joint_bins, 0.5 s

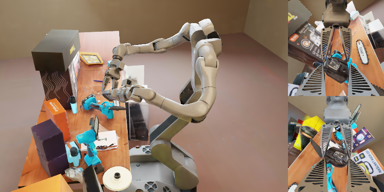R joints -47 -38 -38 -92 2 7 58, 335 65 180, 22 85 -48, 77 15 62, 66. L joints 75 61 14 -118 -9 11 -44, 330 102 177, 54 -68 -51, -77 -15 -62, 76. Base. Camera 172 1645 1228, -3 -82 -56, -100 4 0

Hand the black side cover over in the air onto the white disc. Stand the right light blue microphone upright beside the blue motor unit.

128 128 128 128 128 128 128 200 128 128 128 128 128 128 128 119 128 128 128
